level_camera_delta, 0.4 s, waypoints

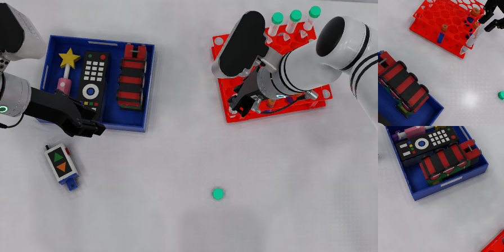R 84 799 278, -30 94 17, 49 0 87, 16. L -159 759 220, 58 81 -1, 51 -37 -78, 32. Camera 932, 0 96 27, 100 0 0

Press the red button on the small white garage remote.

R507459497501500500500 L500500500500500500499
